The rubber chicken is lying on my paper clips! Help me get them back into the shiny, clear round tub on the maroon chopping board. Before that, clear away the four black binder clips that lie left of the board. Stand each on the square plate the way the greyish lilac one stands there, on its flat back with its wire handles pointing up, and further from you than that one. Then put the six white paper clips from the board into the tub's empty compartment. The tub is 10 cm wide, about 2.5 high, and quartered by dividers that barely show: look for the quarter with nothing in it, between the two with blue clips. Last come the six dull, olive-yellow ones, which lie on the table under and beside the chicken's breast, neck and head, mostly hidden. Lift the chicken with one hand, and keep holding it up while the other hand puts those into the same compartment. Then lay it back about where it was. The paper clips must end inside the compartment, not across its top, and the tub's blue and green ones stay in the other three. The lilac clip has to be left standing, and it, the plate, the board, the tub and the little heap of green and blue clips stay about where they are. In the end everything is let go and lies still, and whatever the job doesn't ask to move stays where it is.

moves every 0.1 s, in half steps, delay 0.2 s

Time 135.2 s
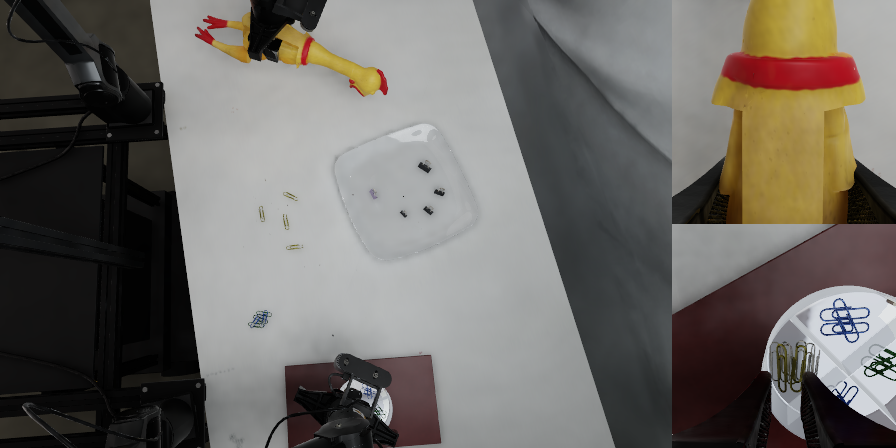C579 R501680209500600499591499459015 L473661366500600500467500406054

hold
hold
R492488519500494500500
R484476538500490500500
R472478578500478502509
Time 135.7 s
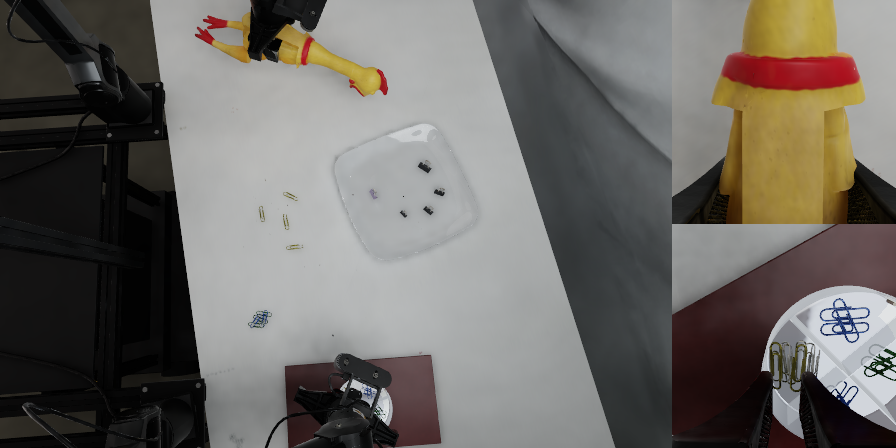C579 R501680209500600499592499460015 L473661366500600500467500406054

R457484610499468504509
R446492636499462504505
R442492645500458502500
R441494649500460500500
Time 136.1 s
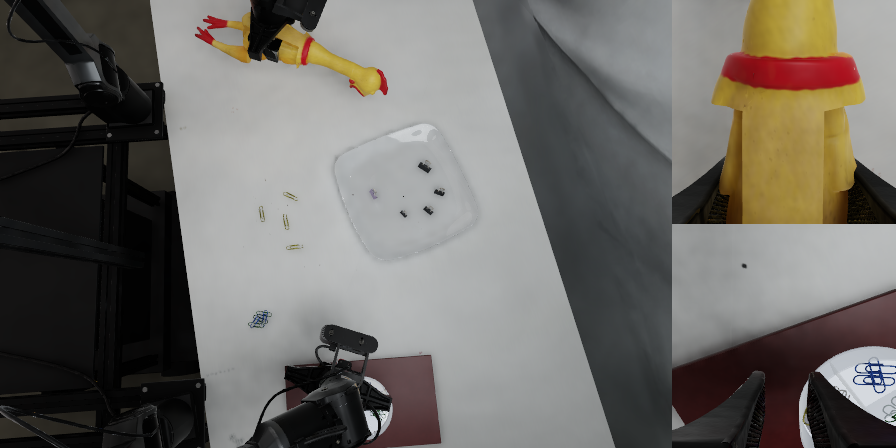C579 R496678225500600499597500477023 L473661366500600500467500406054

R441494649500460500500
R439498649500464500500
R439500647500466498500
R440506645502472498500
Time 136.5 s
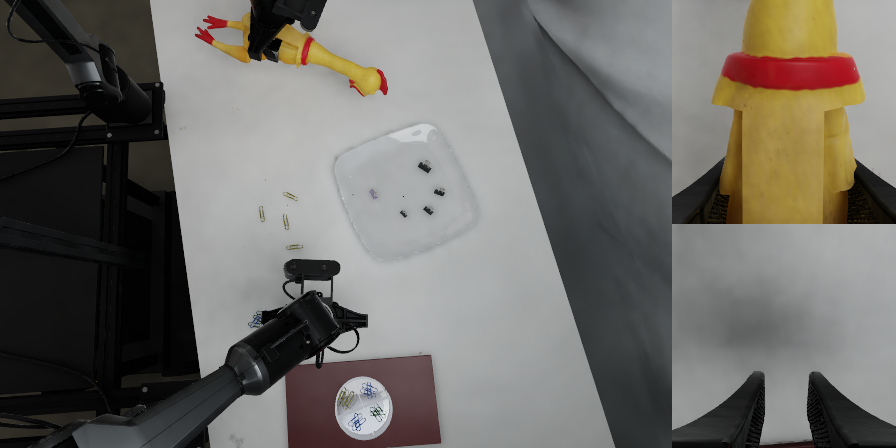C579 R487677251501600500600499502023 L473661366500600500467500406054

R440512643502474498500
R452518617500482500500
R461524590498488502500
R468530569497492504500
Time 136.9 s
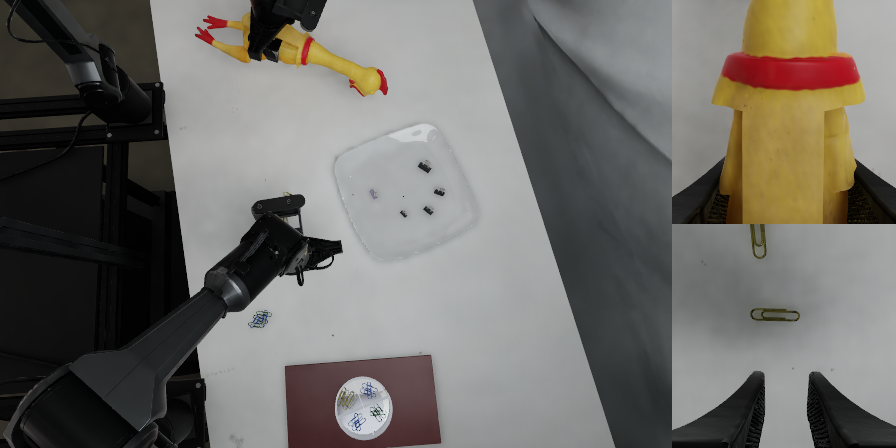C579 R478679276503600502598497519023 L473661366500600500467500406054

R473534562495494503500
R480524539
R486512518
R493502503
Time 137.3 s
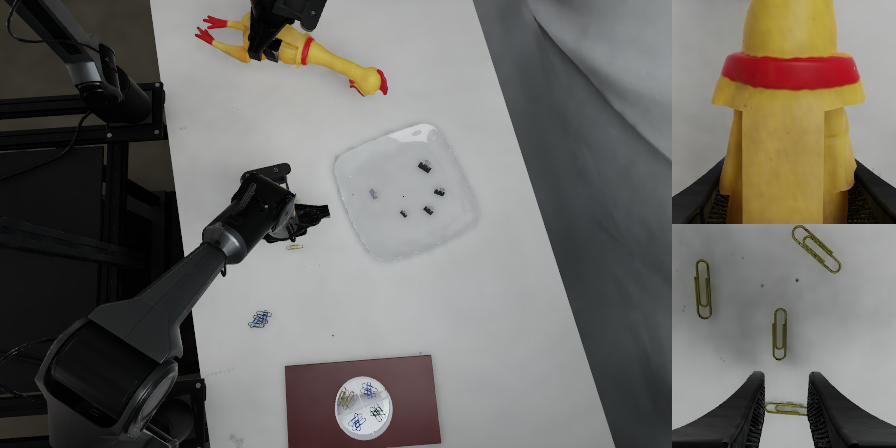C579 R474685287502600501597498524023 L473661366500600500467500406054

hold
R498498498
R499498496
hold
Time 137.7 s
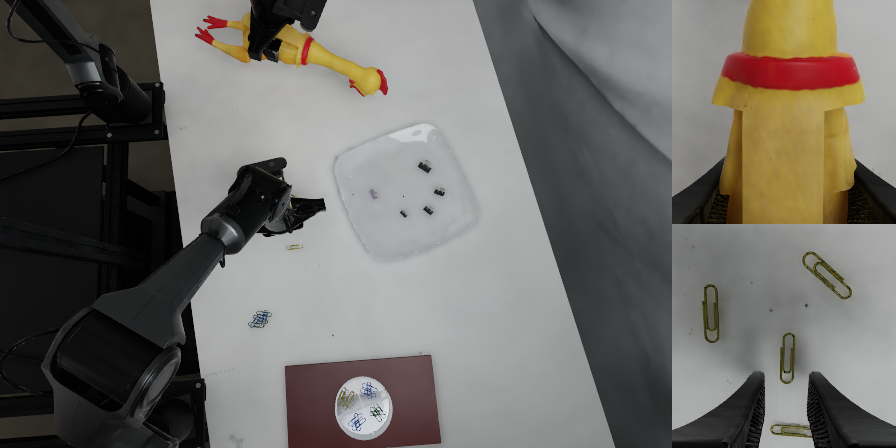C579 R474685288501600501597499524023 L473661366500600500467500406054

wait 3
R500506508
R498514518502502500500
R499520516
R500522512
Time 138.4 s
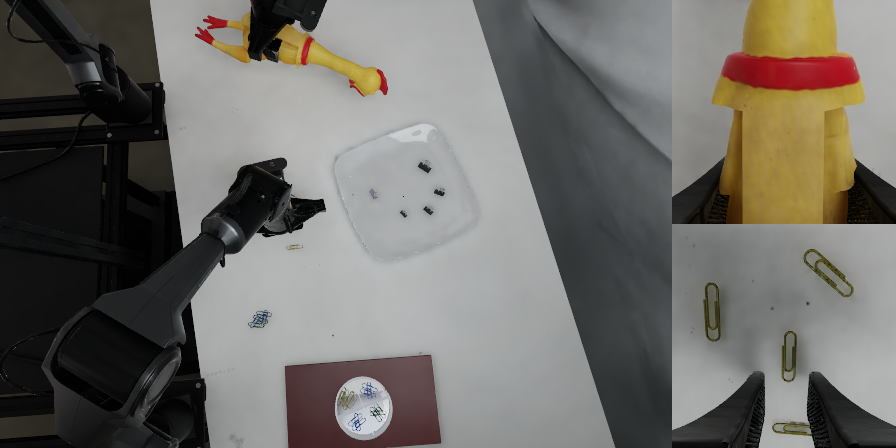C579 R474685288501600500597499523023 L473661366500600500467500406054

R500522510
R500520510
R500514510
R500510508
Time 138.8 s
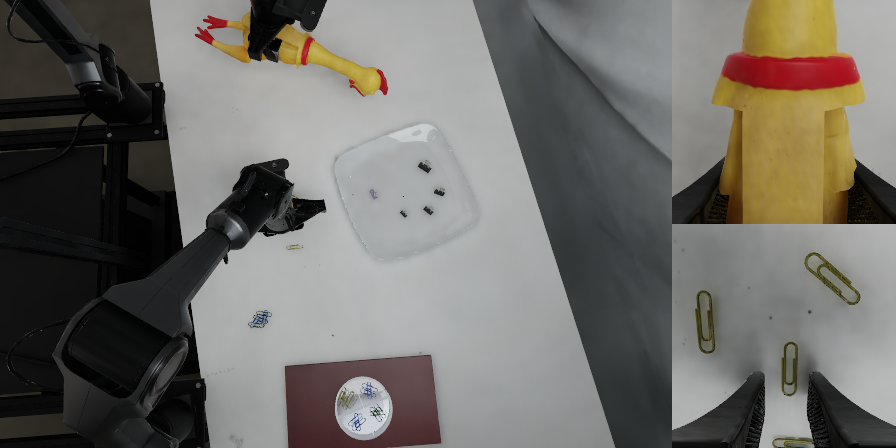C579 R474689288500600499598500522023 L473661366500600500467500406054

R499506506
R499506506
R499506504
R499506504
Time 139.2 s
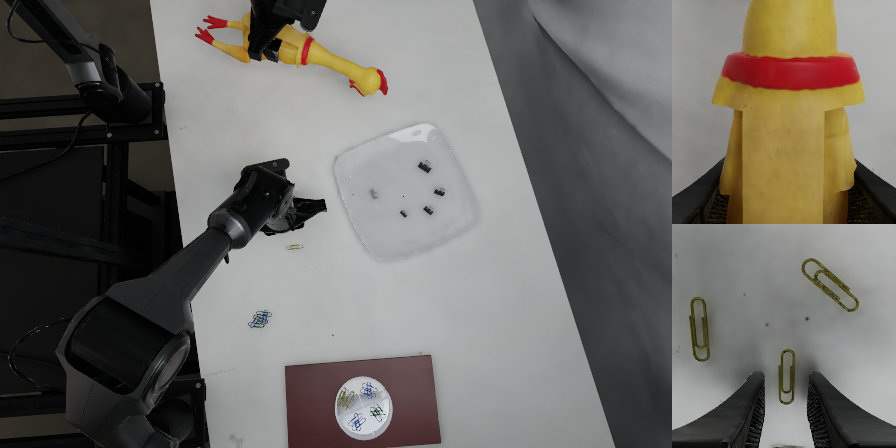C579 R474689289501600499598500522023 L473661366500600500467500406054

R499504504502500500477
R498504500500500500478
R498504500500500500491
R498502498500500500495
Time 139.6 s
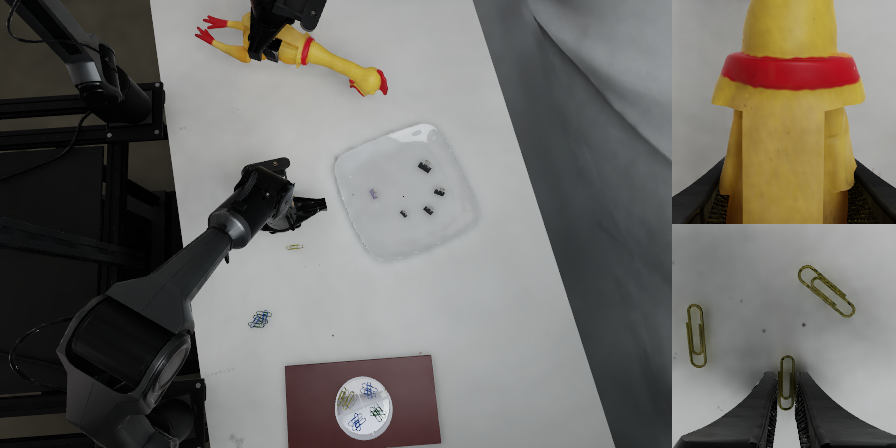C579 R474689289501600501598499522007 L473661366500600500467500406054

R498502498500500500495
R498502500500500500495
hold
hold
hold
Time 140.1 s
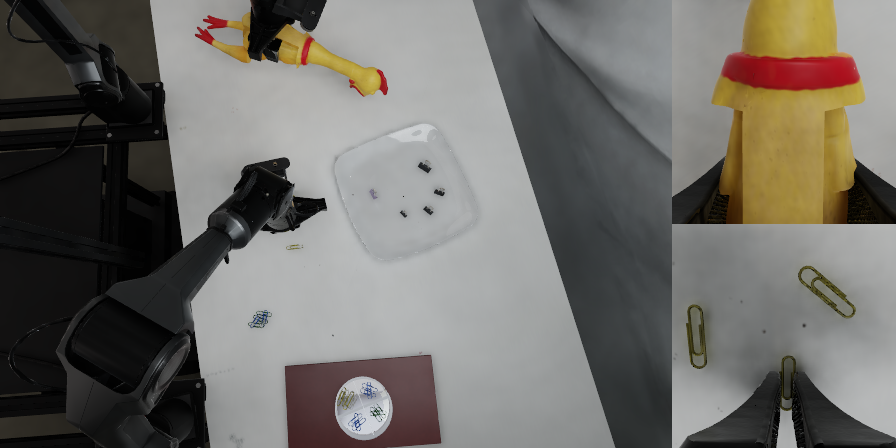C579 R474689289501600501598499522007 L473661366500600500467500406054

hold
R506472483
R511442466502502498495
R527424430505506497495
R542416402505510495495
R555442370500518498495
R559466351495524503495
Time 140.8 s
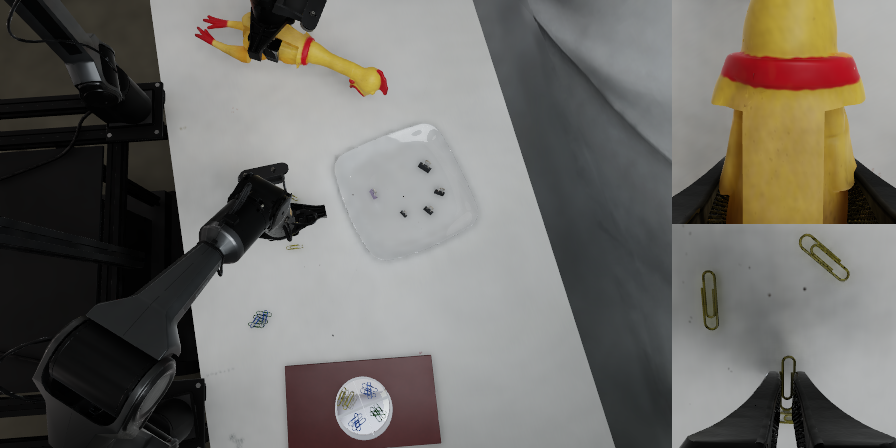C579 R476681281503600504598497519007 L473661366500600500467500406054

R561484341493528505495
R563488339495532503495
R563488341498536502495
R563488341498538502495
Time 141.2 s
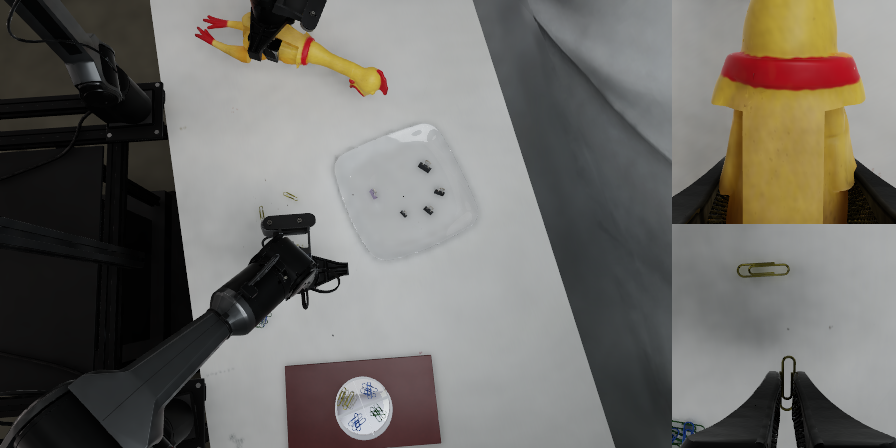C579 R485678256500600500600500502007 L473661366500600500467500406054

R565488342498540500495
R565488342500542498495
R563490343501540496495
R560494345499538494495
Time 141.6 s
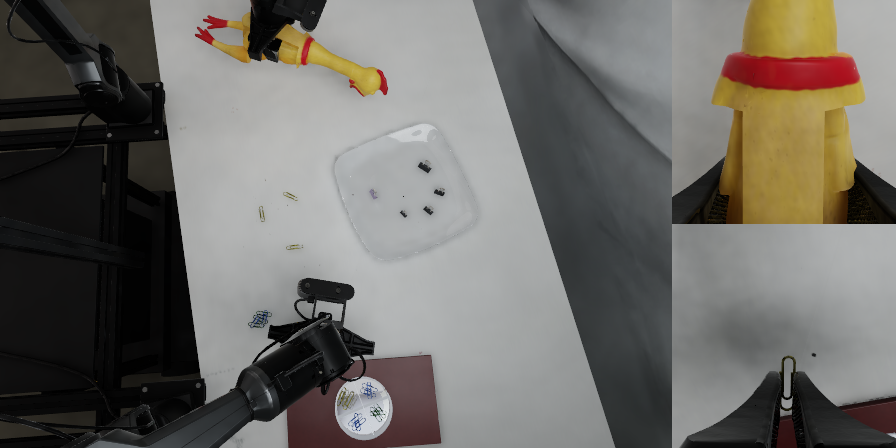C579 R494678230498600500597502477007 L473661366500600500467500406054

R546508383499526494495
R535520417499514494495
R523518456
R513508476
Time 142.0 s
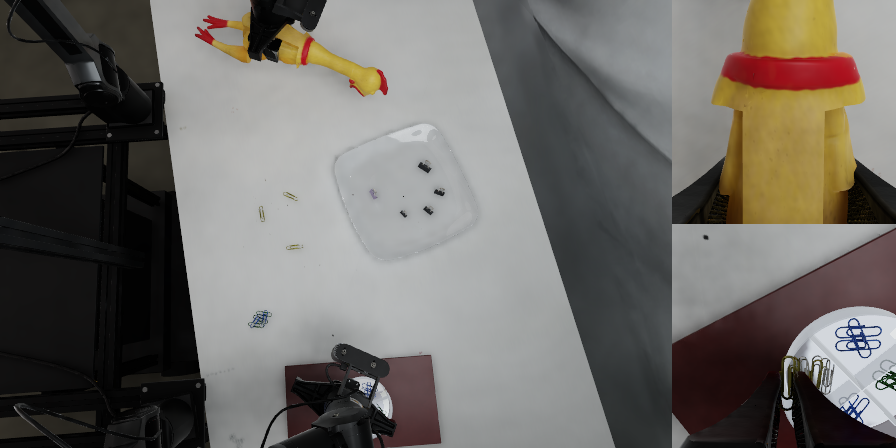C579 R501679210500600501591501458007 L473661366500600500467500406054

R507500487
R504496489
R504496491
R504496491
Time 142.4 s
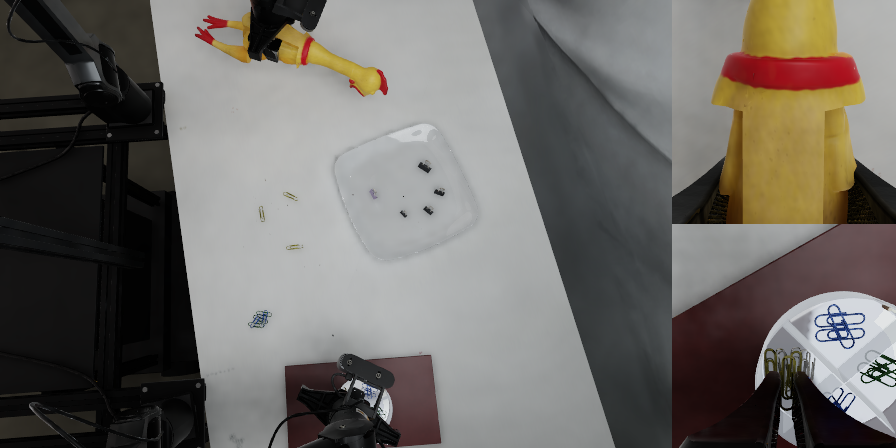C579 R502681209501600501591500458007 L473661366500600500467500406054

R504496493
R503496495
R505496497
R504496499
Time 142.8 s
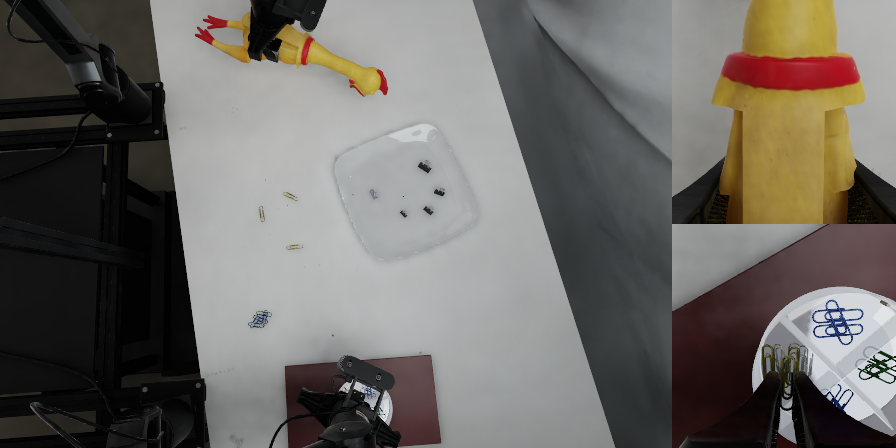C579 R503681208501600501591500459007 L473661366500600500467500406054

R504496499
R504498501
hold
hold
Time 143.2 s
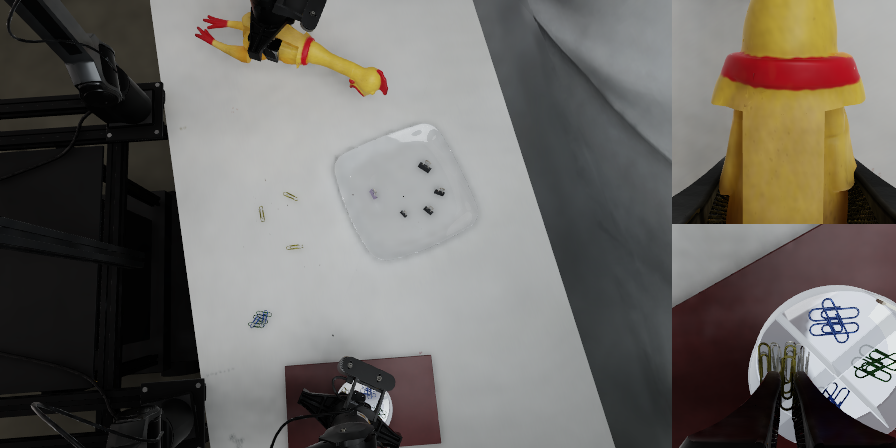C579 R503681208501600500591499459007 L473661366500600500467500406054

hold
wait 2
R500500500500500502514
R500500500500500502508
hold
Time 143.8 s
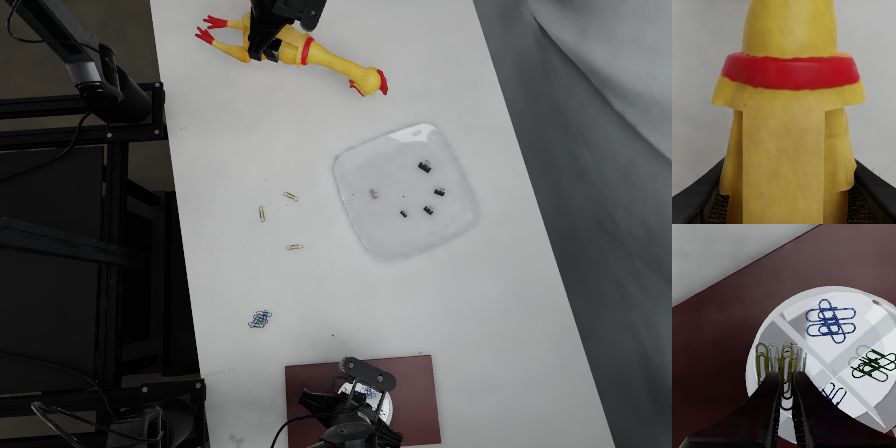C579 R504681208502600500591499459009 L473661366500600500467500406054

R496502499
R496502499
hold
hold
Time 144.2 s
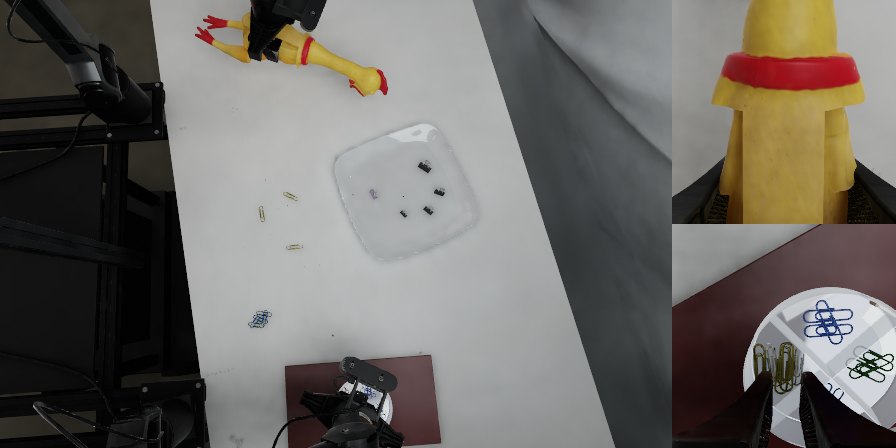C579 R504681208501600500591499459015 L473661366500600500467500406054

R493488515500506500500
R488476528500510500500
R473476570500528500509
R462482607500540500509
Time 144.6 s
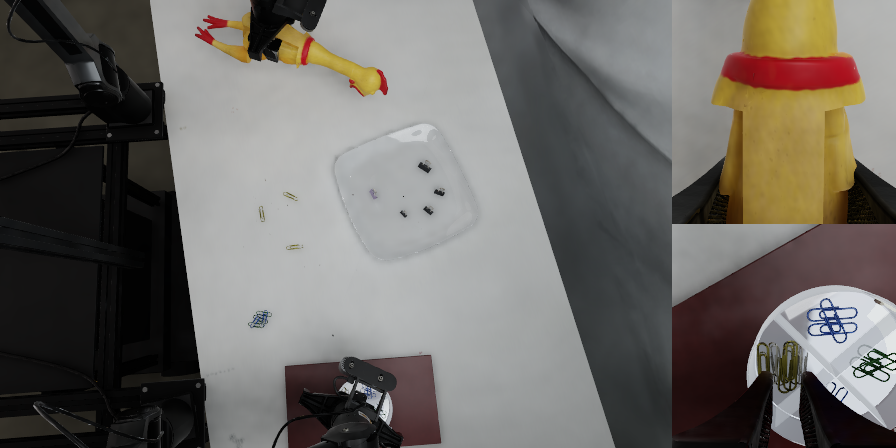C579 R502680209500600500591500458015 L473661366500600500467500406054

R453490631502550500505
R446496636502554502500
R442498635502556500500
R441498637502558498500
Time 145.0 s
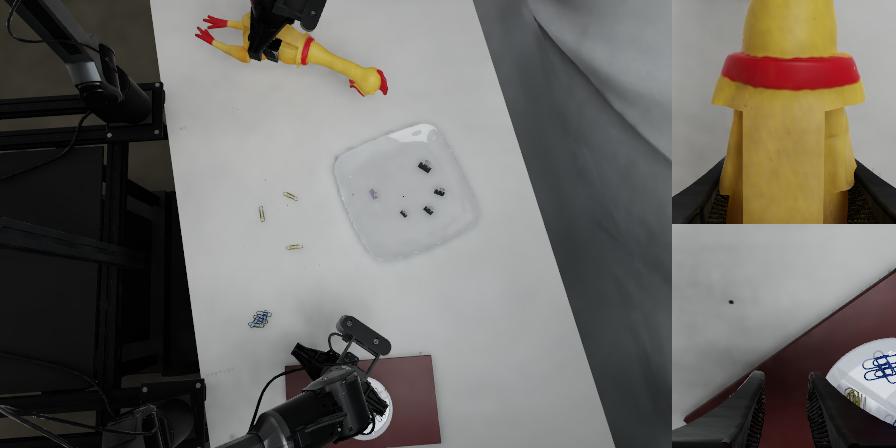C579 R497678228500600500579500439023 L473661366500600500467500406054

R445498640504560499500
R449500641507560497500
R450506633506562499500
R452512627506562501500
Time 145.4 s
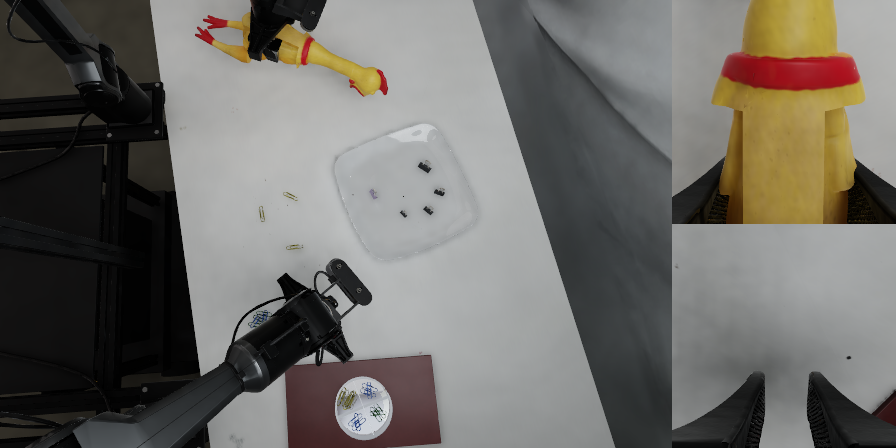C579 R488678251501600500557499418023 L473661366500600500467500406054

R460518604504556503500
R466522585504548503500
R472526570502544502500
R472528566501542504500
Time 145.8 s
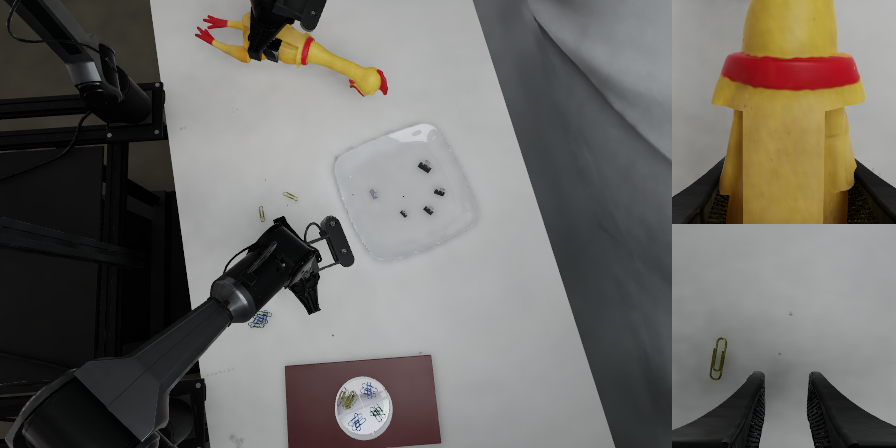C579 R481681269502600501530500405023 L473661366500600500467500406054

R483520545502530502500
R489508526502516502500
R496500511
R496498507
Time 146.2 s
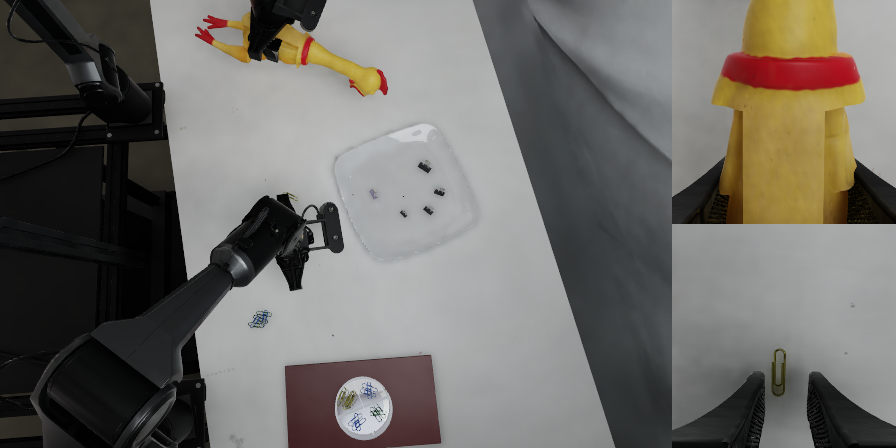C579 R478684277501600500514500401023 L473661366500600500467500406054

R497500505
R495500503
hold
hold
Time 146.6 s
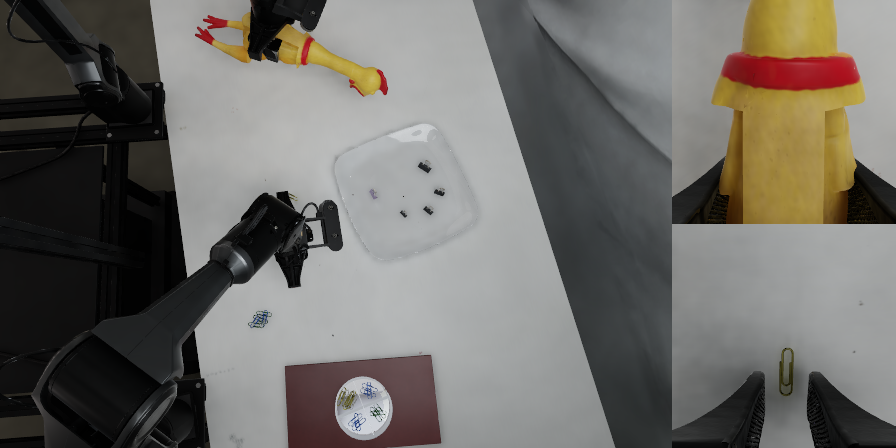C579 R478684277500600500514500401023 L473661366500600500467500406054

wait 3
R500512498500498498500
R498526498
R499534496
R499536496
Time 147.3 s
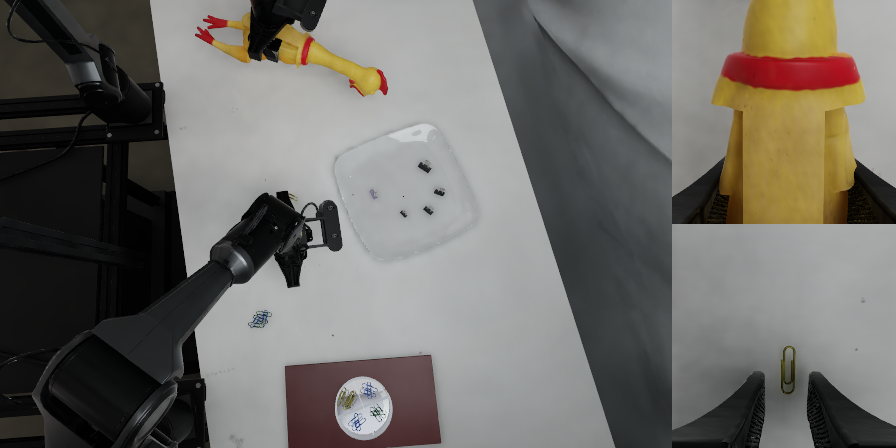C579 R478685277500600501513501401023 L473661366500600500467500406054

R500524498
R500514498
R500508498
R500506498
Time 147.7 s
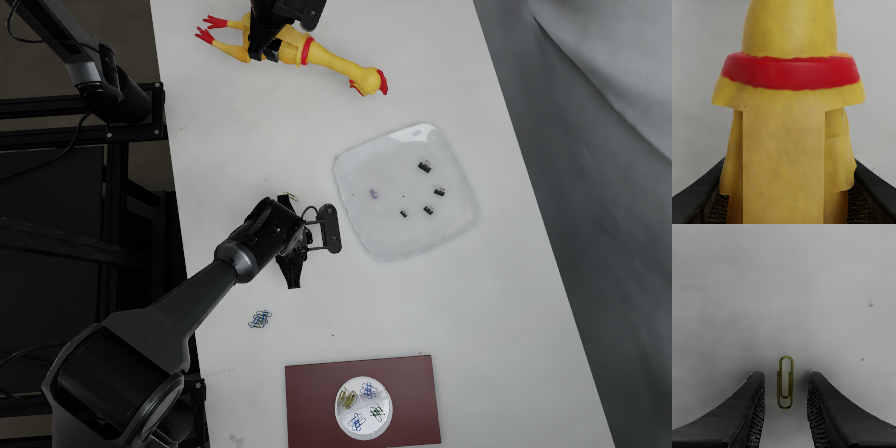C579 R478689277500600500513500401023 L473661366500600500467500406054

R500506498
R500506498
R500506498500498500478
R498504498500498500478
R500502498500498500491
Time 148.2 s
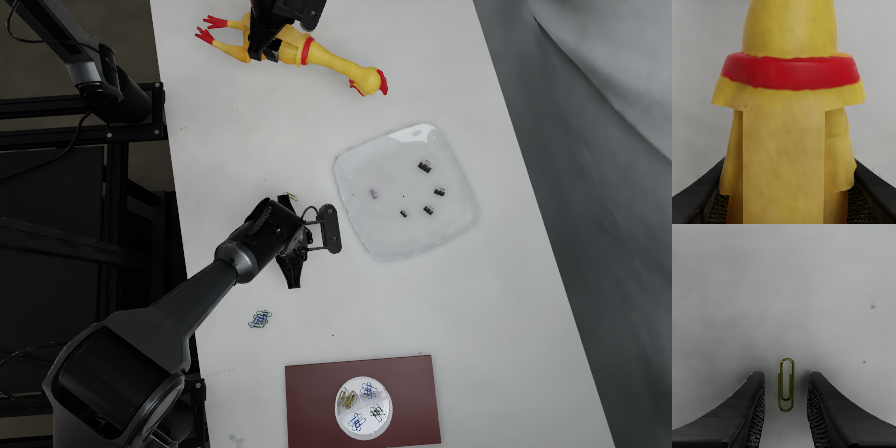C579 R478689277500600501513501401010 L473661366500600500467500406054

R500502498500498500495
R500502498500498500495
R498502500500498500495
hold
hold
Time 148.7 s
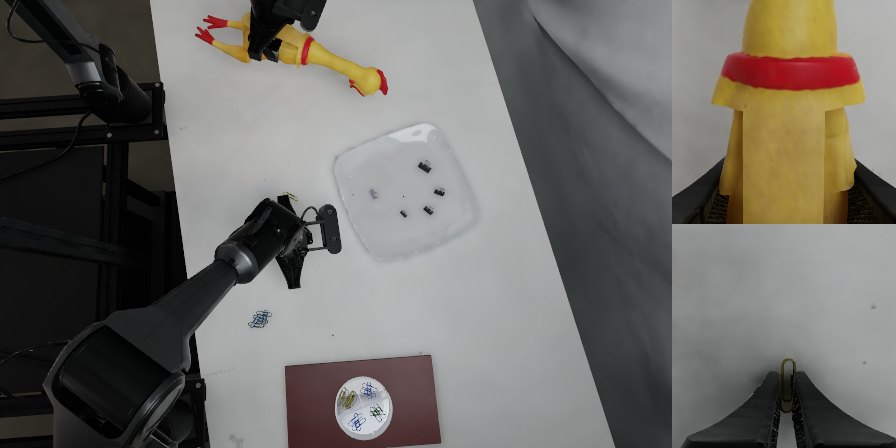C579 R478689277500600501513501401007 L473661366500600500467500406054

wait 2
R506472483500486498495
R513442466503474495495
R524424431504452493495
R540418406504440491495
R548442373497432493495
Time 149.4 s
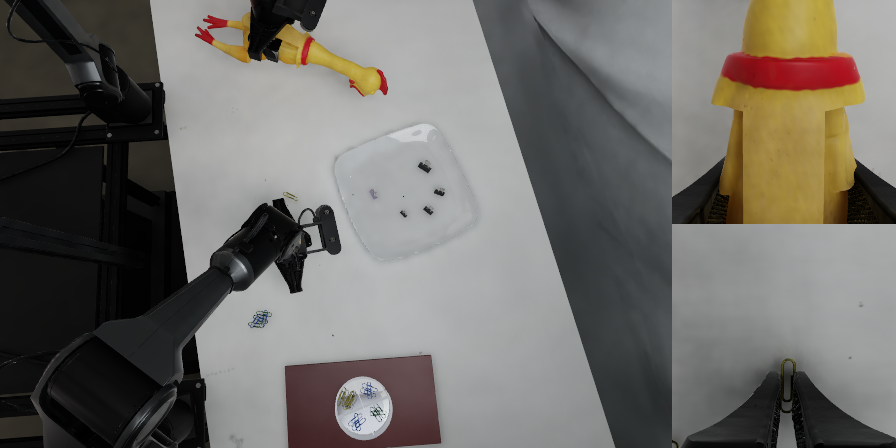C579 R479684273502600503526503404007 L473661366500600500467500406054

R552466353492430498495
R554482344490434500495
R555488342489436502495
R555488342494438501495
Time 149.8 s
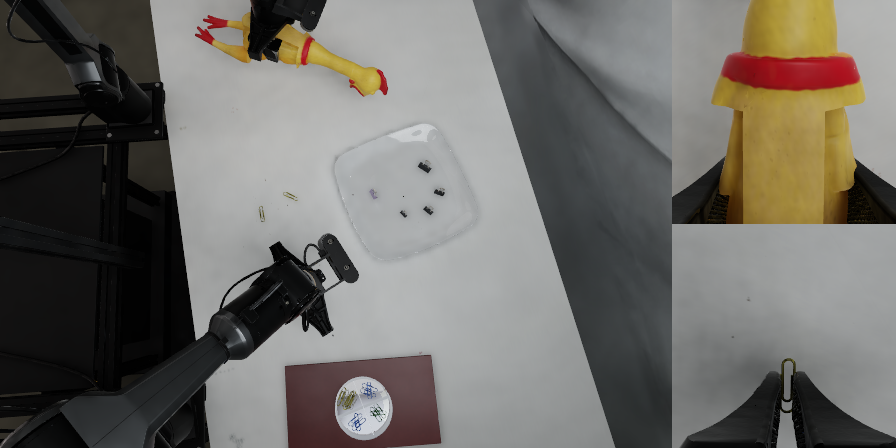C579 R487678251502600503560501420007 L473661366500600500467500406054

R555488342494440501495
R552490345496442501495
R551492351496444499495
R537506387498460500495
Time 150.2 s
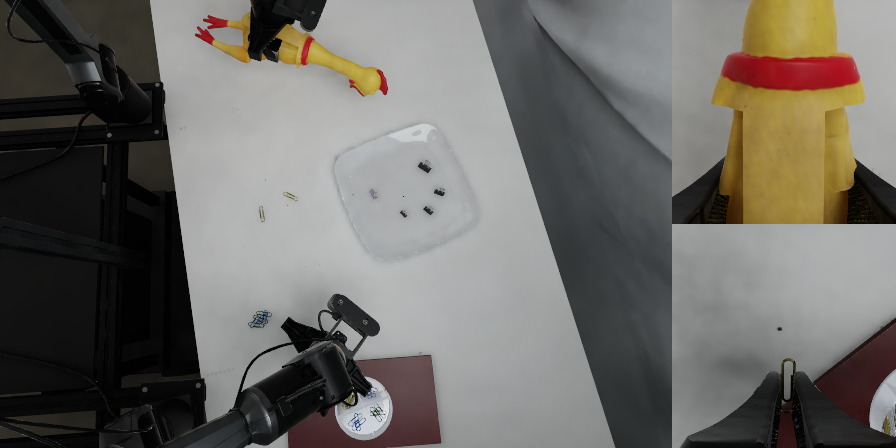C579 R497678225501600501582499443007 L473661366500600500467500406054

R528518424498476500495
R520514461498490498495
R515504485
R512496492
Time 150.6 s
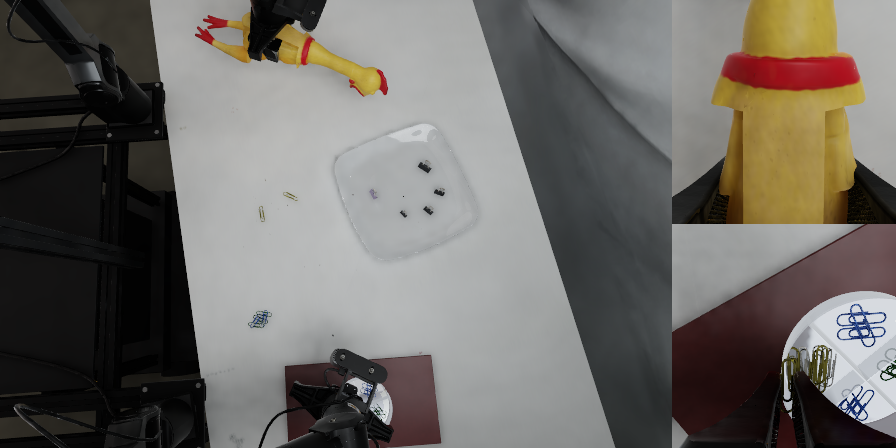C579 R500681210499600500591500459007 L473661366500600500467500406054

R507496495
R507496495
R505496495
R505496497
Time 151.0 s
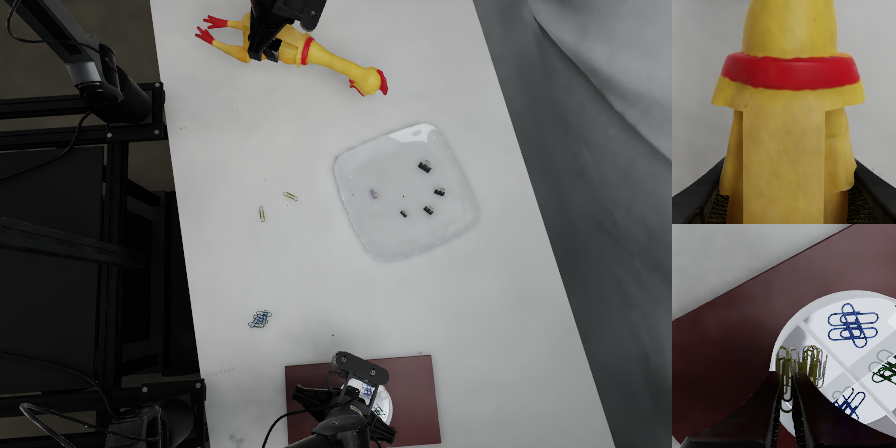C579 R501681209500600500592500460007 L473661366500600500467500406054

R506494499
R506496499
R504496499
R502496500
